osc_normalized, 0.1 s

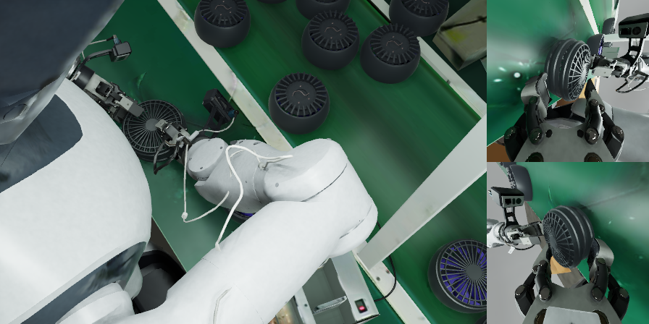R 252 182 61, -2 78 -63, 26 -60 -75, 72. L 217 274 62, 44 -74 -50, 11 -51 85, 64. Camera 92 -301 1025, 24 33 -92, 81 -58 0

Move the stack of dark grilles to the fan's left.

[0.021, 0.029, -0.022, -0.002, 0.002, 0.008, -0.16, 0.020, 0.028, -0.021, 0.009, -0.002, 0.009, -0.01]
